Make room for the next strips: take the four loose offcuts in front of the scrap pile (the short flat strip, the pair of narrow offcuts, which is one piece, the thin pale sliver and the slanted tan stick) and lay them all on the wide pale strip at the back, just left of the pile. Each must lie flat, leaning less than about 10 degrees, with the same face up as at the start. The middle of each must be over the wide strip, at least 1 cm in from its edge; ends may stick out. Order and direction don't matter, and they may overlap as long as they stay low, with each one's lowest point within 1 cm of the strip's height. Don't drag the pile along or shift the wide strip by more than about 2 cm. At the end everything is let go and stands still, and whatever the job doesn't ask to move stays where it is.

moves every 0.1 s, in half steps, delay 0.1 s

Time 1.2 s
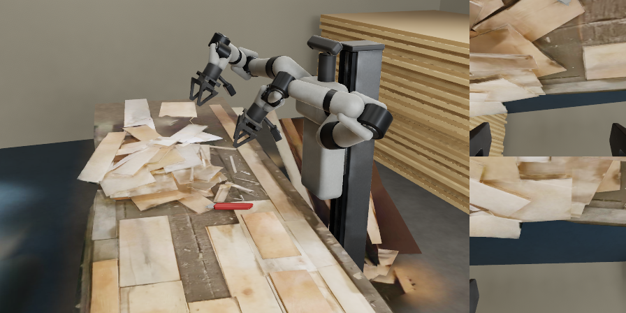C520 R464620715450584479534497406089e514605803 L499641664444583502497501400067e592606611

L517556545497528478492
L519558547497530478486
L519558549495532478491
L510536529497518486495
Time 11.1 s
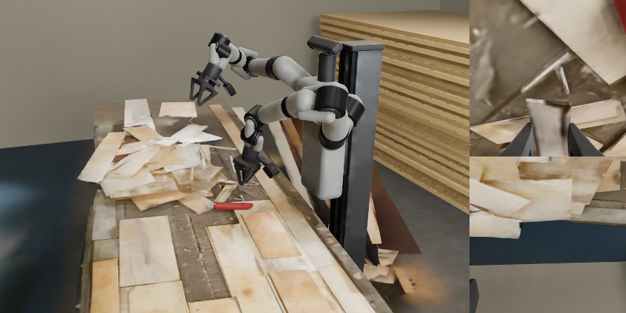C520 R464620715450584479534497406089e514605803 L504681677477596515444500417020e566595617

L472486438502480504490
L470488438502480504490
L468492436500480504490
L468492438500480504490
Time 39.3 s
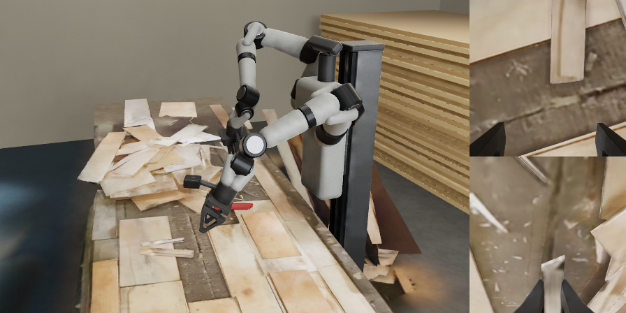C520 R495674730489594533404499471010e518569767 L478671581450587505509500600053e572593613

R484478437500466500491
R487482451500474500491
R482482449502474502491
R480484439502466500491
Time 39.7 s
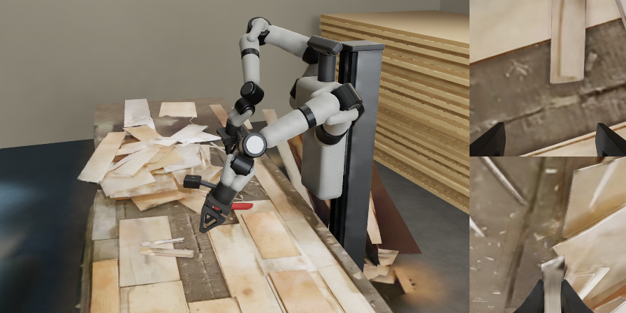C520 R493670720484594530412500453010e520565761 L478671581450587505509500600053e572593613

R485488453500474502491
R485490455500476502491
R480490443502468500491
R475486432502460502491
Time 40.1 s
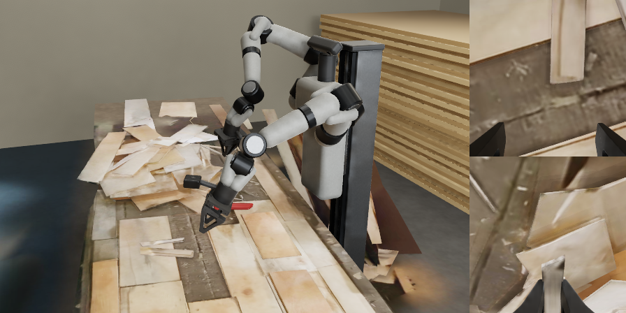C520 R489667710478594526422499437010e522563757 L478671581450587505509500600053e572593613

R475488432500460502491
R475492434500460500491
R474494436502460500491
R476496436502460500491
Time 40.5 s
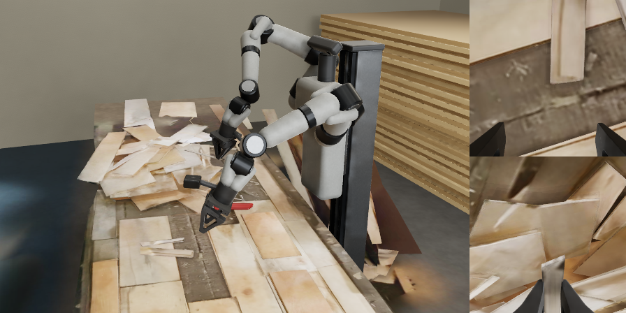C520 R484665696472594518443499418010e522563752 L478671581450587505509500600053e572593613

R476500436502462500491
R474504436502462500491e477522480
R474506436502460500491e473526480
R474510438502462498491
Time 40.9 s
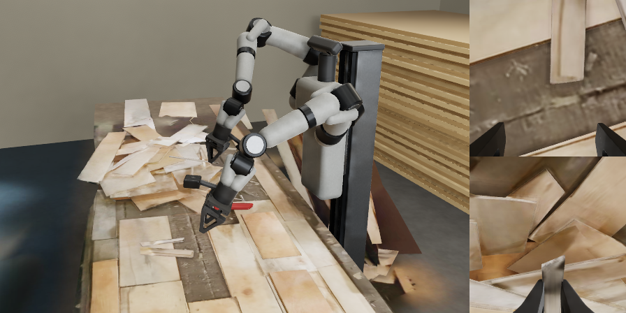C520 R478664683467594510467498405010e519565747 L478671581450587505509500600053e572593613

R472512440502462500491
R472514436502460500491
R471518434502460500491
R469520432500462500491
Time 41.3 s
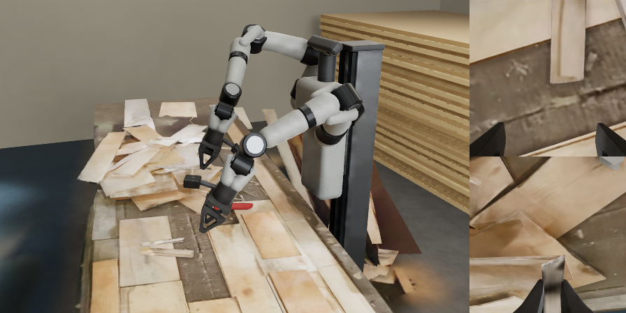C520 R471665671465594502494500400010e514570742 L478671581450587505509500600053e572593613

R471526434500462498491
R485520457500476498491
R485524459500476498491
R478530445500468500491
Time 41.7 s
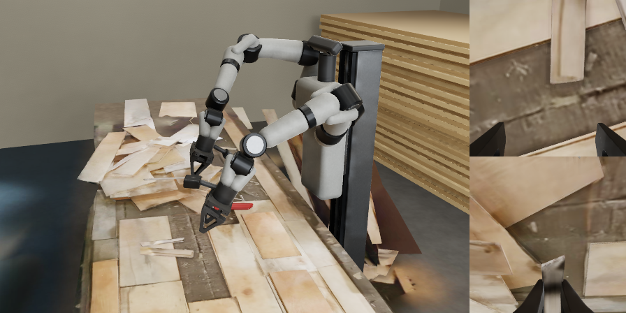C520 R465668660466594495515500401010e510578736 L478671581450587505509500600053e572593613

R481528453500476500491
R489538459502476498491e482552467
R482544449500470498491e483562459
R481546457500476498491
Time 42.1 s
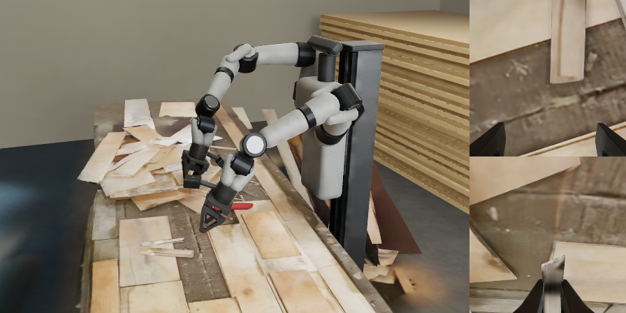C520 R459673651467594488533500406010e507586729 L478671581450587505509500600053e572593613

R492554468502482498491
R498552464500484498491
R500548468500486498491
R502542478500488498491
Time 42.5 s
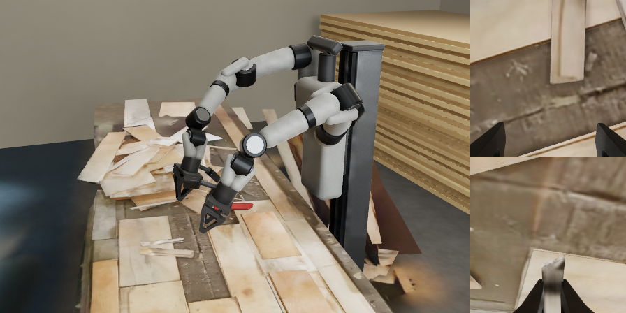C520 R455682646468594485544500410010e506596722 L478671581450587505509500600053e572593613

R505532482500492498491
R507526485
R507522489
R507520489
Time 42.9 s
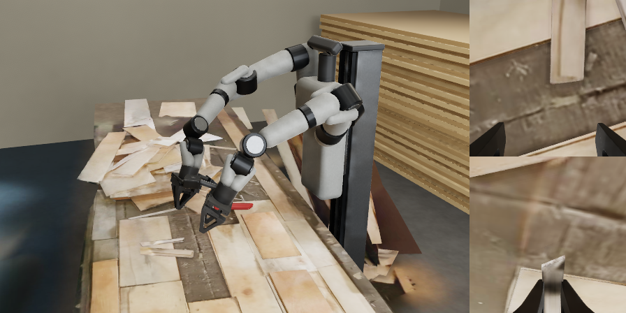C520 R454688644469594484547500412010e507601717 L478671581450587505509500600053e572593613

R505518492
R505518492
R507516491
R507514491
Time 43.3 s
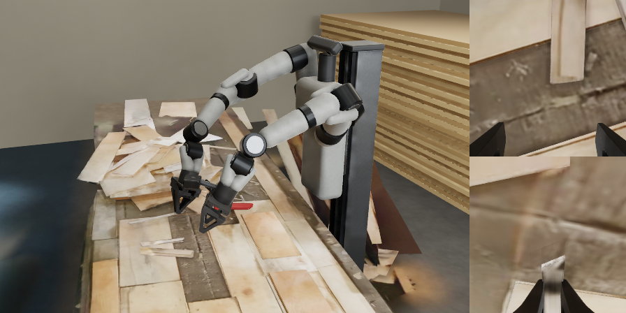C520 R454691643469594484547500412010e507604716 L478671581450587505509500600053e572593613

R506508494
R506504496
R506502496
R506502496
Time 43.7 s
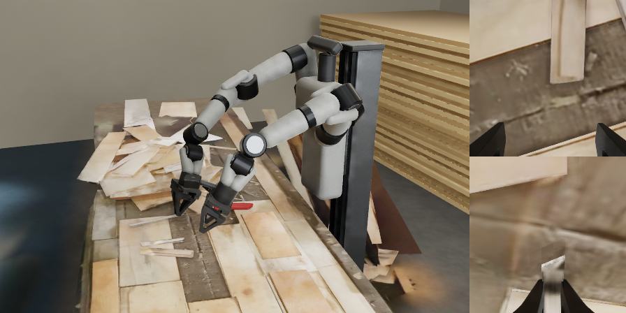C520 R454692643470594484547500412010e508605715 L478671581450587505509500600053e572593613

R506502496
R506502496
R504500496
hold
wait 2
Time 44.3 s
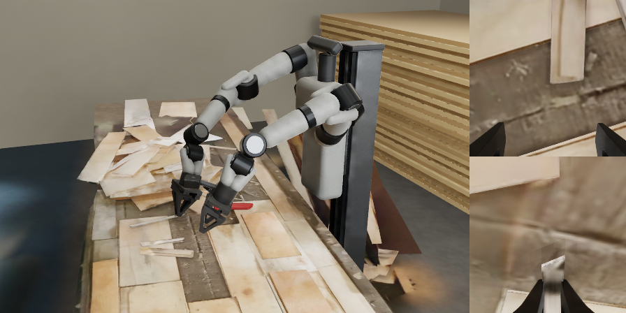C520 R454693642470594484548500412010e508605715 L478671581450587505509500600053e572593613

hold
R500500500500500500520
R500500500500500500520
R500500500500500500517
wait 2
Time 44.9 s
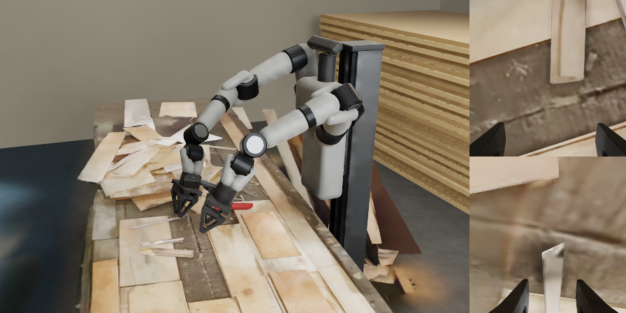C520 R454693642470594484548500412028e508605715 L478671581450587505509500600053e572593613

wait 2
R500488500
R500476500
R501458510
R500448522
R493432549502508502500
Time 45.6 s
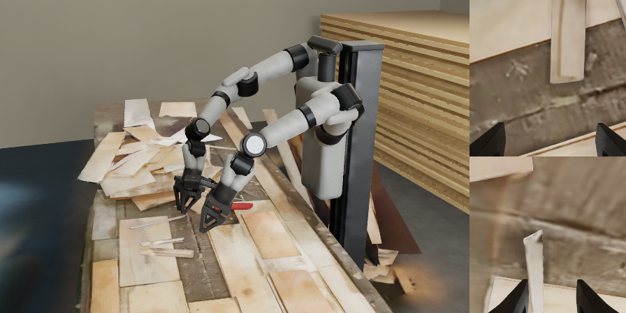C520 R457687641472594482550498413028e508601717 L478671581450587505509500600053e572593613

R492420565502512504500
R496416582502514504500
R499422596502516504500
R501444598502516502500e504438592
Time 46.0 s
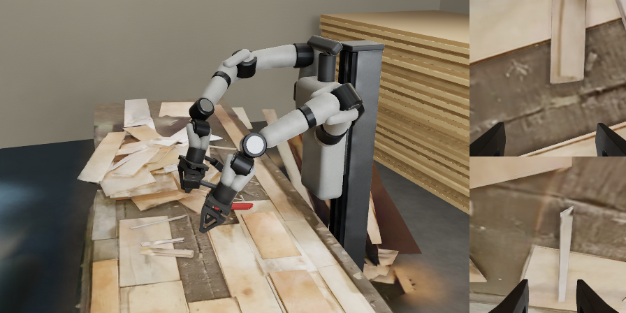C520 R460673651471594483545498411028e507587729 L478671581450587505509500600053e572593613

R500458588502516504500e506454582
R504470582500514502500
R502478552500510500500
R500484556502510500500
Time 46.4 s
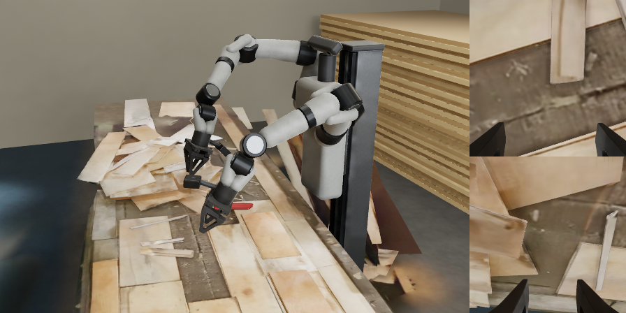C520 R462666666469594486539499408028e509577744 L478671581450587505509500600053e572593613

R509486568502512500500
R514484583500514500500
R500486556500510502500
R502488554500510500500
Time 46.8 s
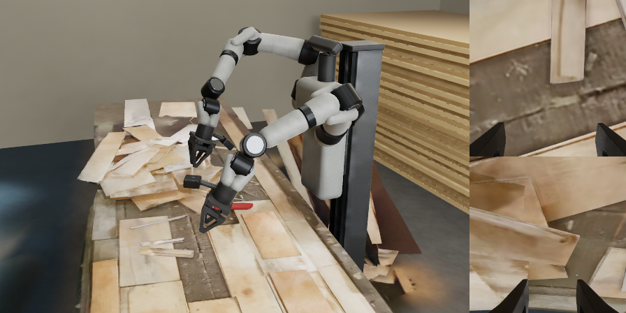C520 R465663678468594489533500406028e512572753 L478671581450587505509500600053e572593613

R512492565500512500500
R516494583500514498500
R504492556498512500500e515492549
R506492552498512500500e517496549
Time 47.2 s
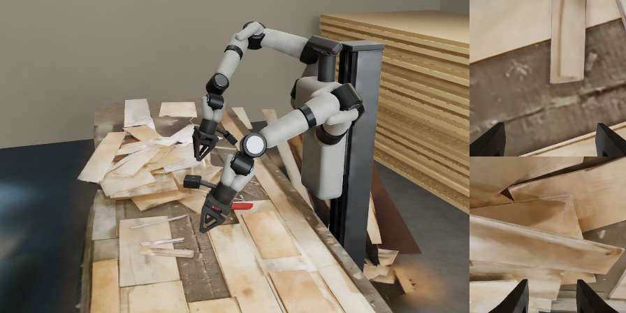C520 R467662689467594491528500404028e516568761 L478671581450587505509500600053e572593613

R512498565500512500500
R512500585502514500500
R502496558502510502500
R506496552500510502505
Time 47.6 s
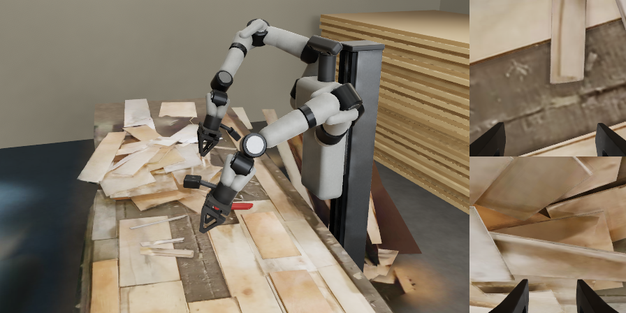C520 R470662700468594493521500402028e521567770 L478671581450587505509500600053e572593613

R512502565500512502505
R516506583500514500500
R504498554500510502500
R507496548498510502500
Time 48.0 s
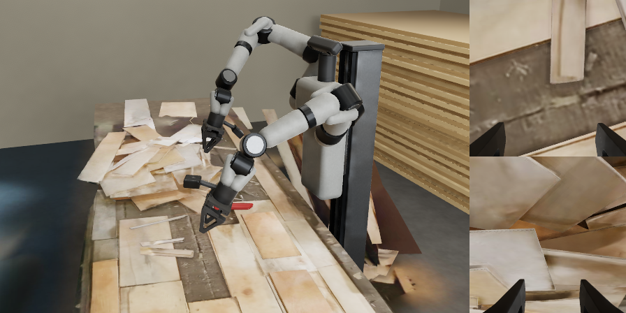C520 R472663712467594495515500401032e527566777 L478671581450587505509500600053e572593613

R514502563500510502500e534506552
R516508583500514500500e542512563
R506506558500512500500
R512508555502510498500
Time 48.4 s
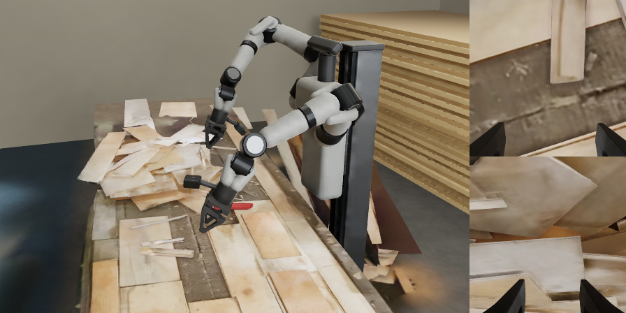C520 R475663722466594496509499400032e533567786 L478671581450587505509500600053e572593613

R516506563502510500500
R520510583500514500500
R512506553500510500500e535522548
R511502545498510500505e533526548
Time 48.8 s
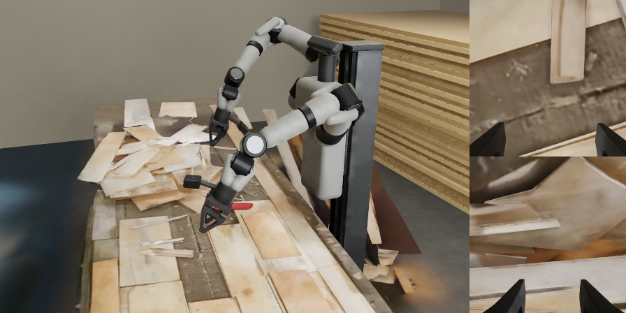C520 R477665734466594499503500400032e540568792 L478671581450587505509500600053e572593613

R518510563500512500505
R524520587502516498500
R514508553500510500500
R511504547500508500500e540524533
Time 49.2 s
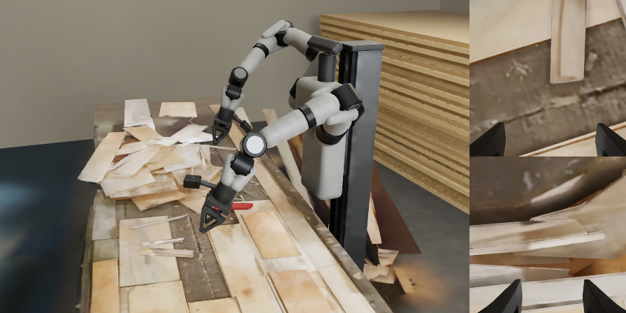C520 R480667745466594501496499400036e548573800 L478671581450587505509500600053e572593613

R518512561500510500500e549532539
R524520581500516498500
R518514553500512498500
R515510549500510498500
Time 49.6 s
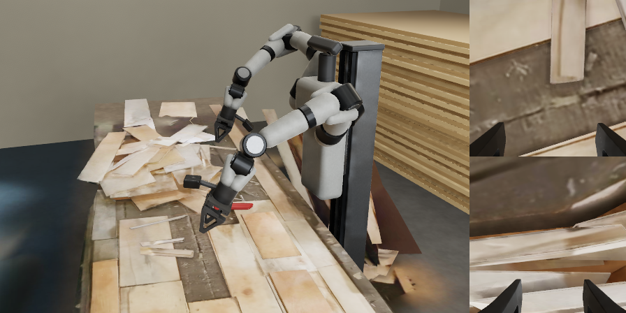C520 R482669756466594502491499400036e556577806 L478671581450587505509500600053e572593613

R514510561500510500500
R519518579500514500500
R513510549498510500500
R513508545498508500500
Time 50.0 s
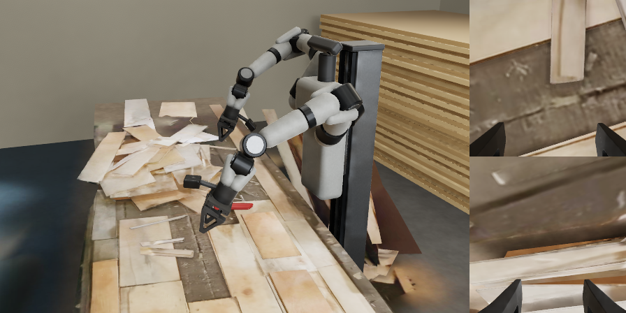C520 R485671767466594505485500401036e565581809 L478671581450587505509500600053e572593613

R516514559500508500500
R521520577500514500500
R513512547498510500500
R513510543498508500500e524496500
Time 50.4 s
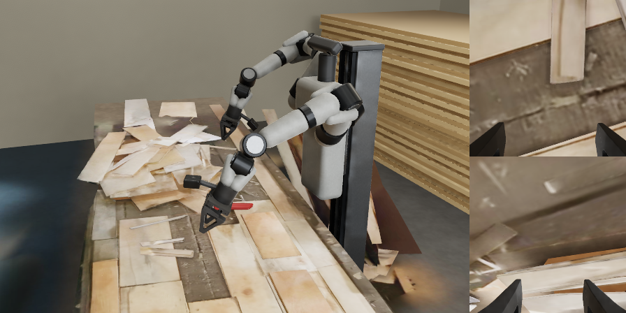C520 R488673778466594507480500402036e572584811 L478671581450587505509500600053e572593613

R518516557498508500500e526492496
R536532580498512494500
R538534556499510492500
R515514541500508500500
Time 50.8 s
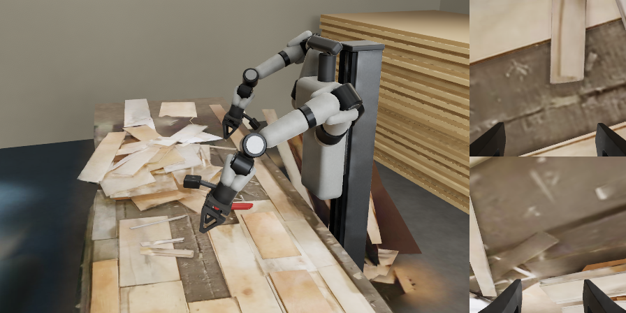C520 R490676789467594508476500403036e576584810 L478671581450587505509500600053e572593613

R515514539
R517518549498508498500
R517516541498508498500
R512510525
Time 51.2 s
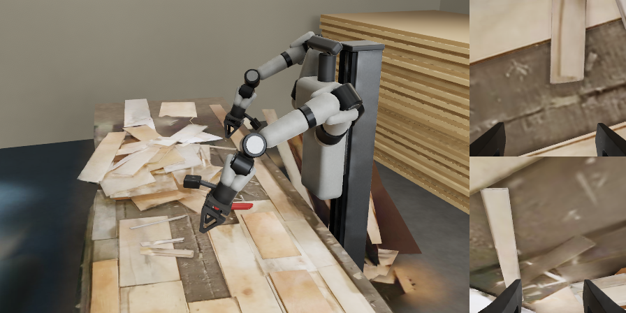C520 R491678797466594509473499404036e579585810 L478671581450587505509500600053e572593613

R515512519e502490496
R513512517e500488496
R511512517500504498500
R509510515
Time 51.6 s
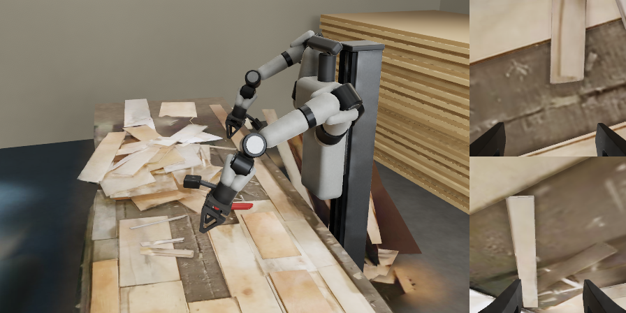C520 R493680801467594509472500404036e579584810 L478671581450587505509500600053e572593613

R507508518
R507508516500504500500
R509510513
R509508509
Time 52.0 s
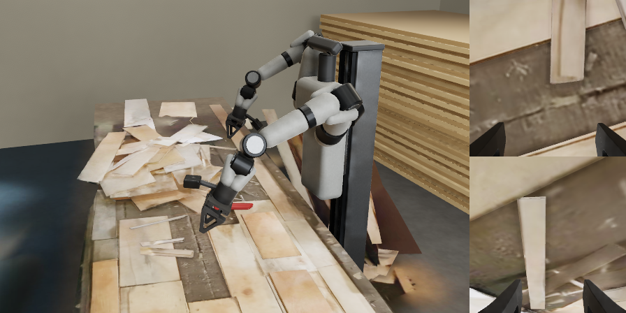C520 R493680803467594510471500404036e579584810 L478671581450587505509500600053e572593613

R508506505
R506504504
R506504504
R506504504
R506504504
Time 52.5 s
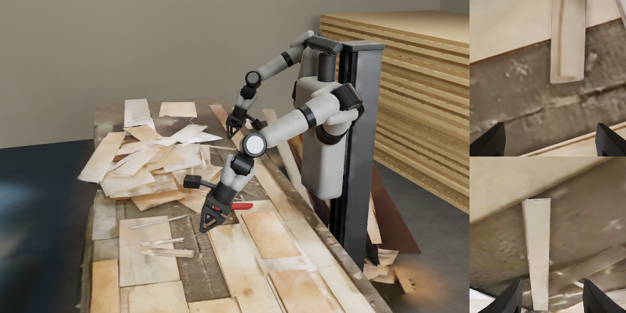C520 R494681804467594510471500404036e579584810 L478671581450587505509500600053e572593613

R504502502
hold
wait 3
R498506502
R496512504
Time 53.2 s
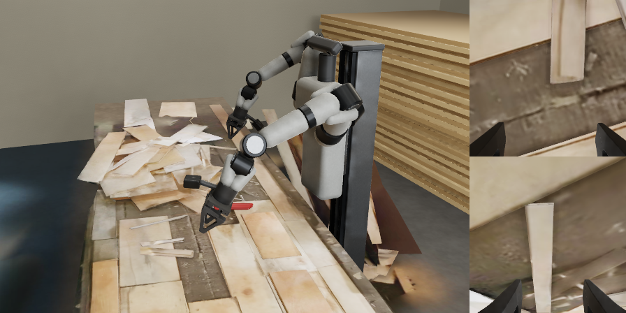C520 R494681805467594510470499405036e579584810 L478671581450587505509500600053e572593613

R496514506500502500500
R492512503
R494508500
R496510498
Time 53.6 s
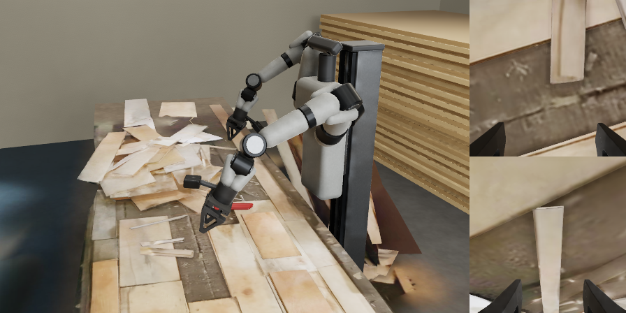C520 R494683807467594511468499405036e577584810 L478671581450587505509500600053e572593613

R494512498
R494514500
R492514503500502500500
R496510500e476488498
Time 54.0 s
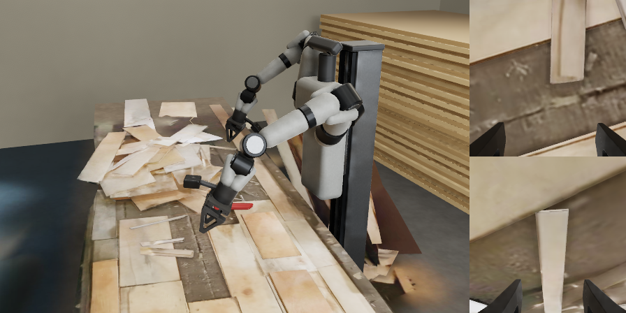C520 R493686808467594511468500405036e575583810 L478671581450587505509500600053e572593613

R496510498e474488498
R496512494
R498516500
R494516500
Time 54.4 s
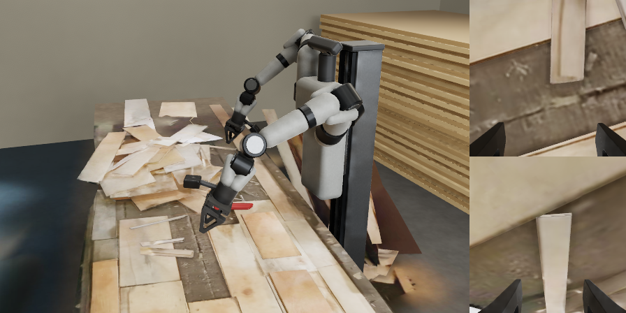C520 R492688808467594511466499406036e571581810 L478671581450587505509500600053e572593613

R494510498
R496512496
R494514498
R494516496
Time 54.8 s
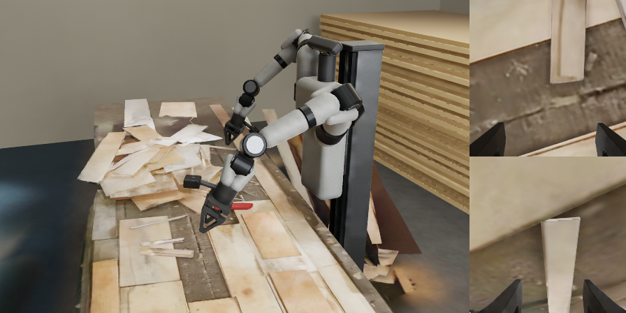C520 R491690809467594512467500406036e568581810 L478671581450587505509500600053e572593613

R494516496
R496512496
R498510494
R498510494
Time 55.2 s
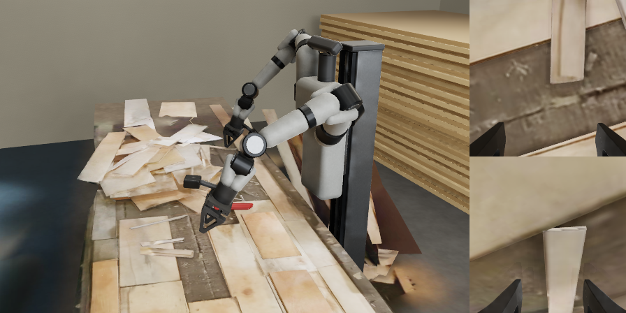C520 R491692810467594512467500406036e565581810 L478671581450587505509500600053e572593613

R498510494
R500508494
R500506494
R498506494
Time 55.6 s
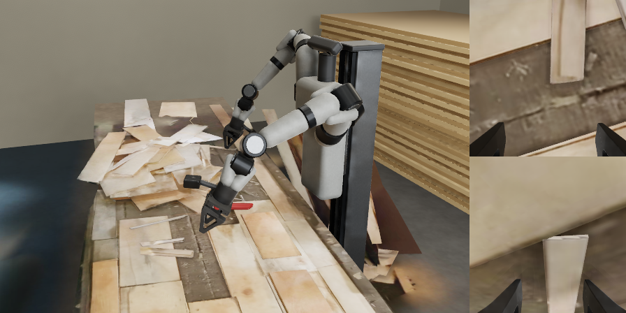C520 R491694810467594512467500406036e563581810 L478671581450587505509500600053e572593613

R500508494
R500508494
R500508494
R500500500
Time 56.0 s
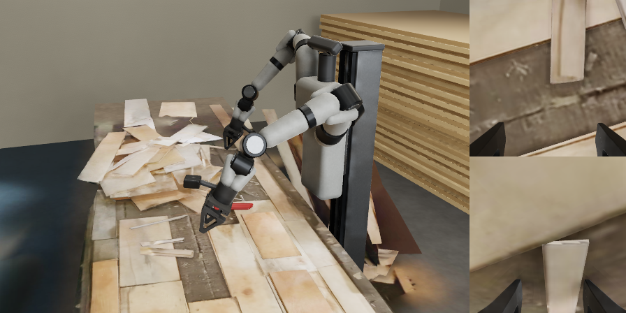C520 R491694810467594512467500406037e563582810 L478671581450587505509500600053e572593613

hold
R500498500
R500496500
hold
R500502496500500500492
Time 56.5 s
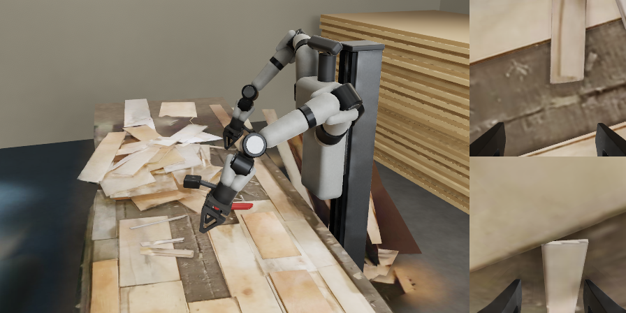C520 R491694810467594511467499406037e563582810 L478671581450587505509500600053e572593613

R498504498500500500492
R500504498500500500485
R500502494500500500485
R499490488498500494485
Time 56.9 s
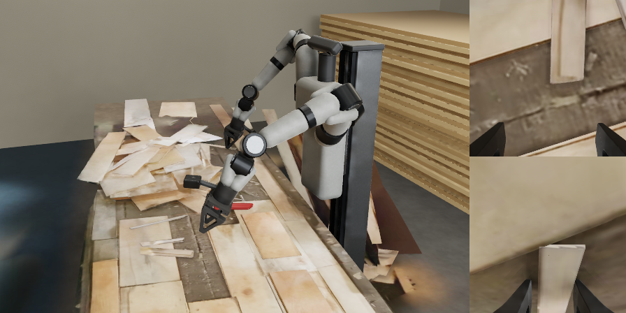C520 R491694811467593512466500406022e563581810 L478671581450587505509500600053e572593613

R501478484495498488488
R497480484495498492492
R493488488498500498492
R495478490500502498492
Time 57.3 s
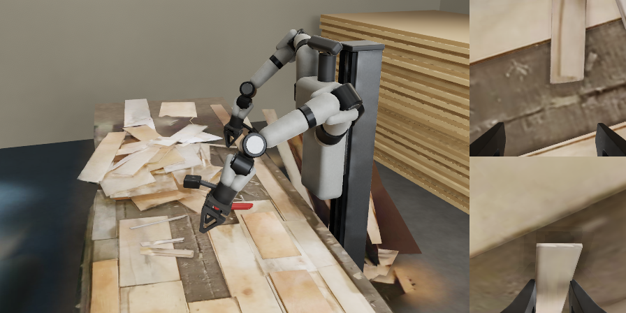C520 R492692809471595510468500405019e564581810 L478671581450587505509500600053e572593613

R495462492
R492470495
R492486497
R494494494
